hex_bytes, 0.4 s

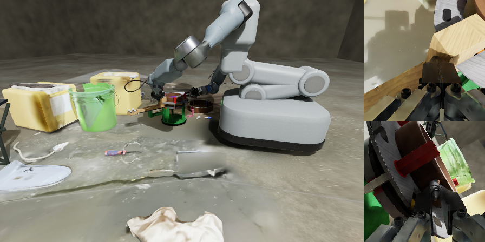R 10 403 1434, -88 7 -47, -27 -89 38, 11. L -169 404 1301, -8 65 76, 99 0 10, 0. Camera 603, 0 40 92, 100 0 0

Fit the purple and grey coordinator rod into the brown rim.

7FE801800898803C28FFF800800800800800800FFF
